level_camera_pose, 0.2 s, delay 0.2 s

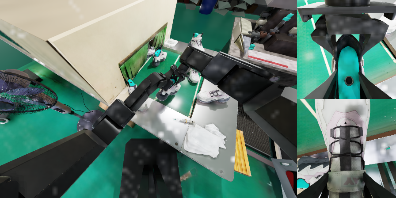R 176 458 396, -37 88 -29, 62 0 -78, 47. L 136 429 366, 57 68 46, 62 1 -79, 32. Base. Camera 616, 0 87 49, 100 0 0
R544614349463588471562500422047 L534607341557568546562501421032 B500500500

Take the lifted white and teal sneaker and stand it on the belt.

R543614349462587470562500422087 L533610341556569545562501422014
